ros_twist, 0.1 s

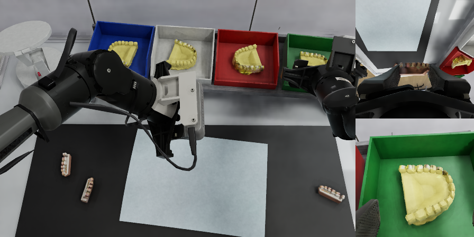R 437 -285 165, 79 -16 -60, -22 -98 -3, 74. L 313 -19 193, 10 -58 -81, 99 0 12, 51. Camera 1 -1 770, 48 0 -88, -2 -100 -1

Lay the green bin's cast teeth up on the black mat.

right_twist: {linear: {x: -0.005, y: -0.005, z: -0.002}, angular: {x: 0.00, y: 0.00, z: 0.00}}
right_gripper: {position: 0.075}
left_twist: {linear: {x: 0.000, y: 0.005, z: 0.000}, angular: {x: 0.00, y: 0.00, z: 0.00}}
left_gripper: {position: 0.040}
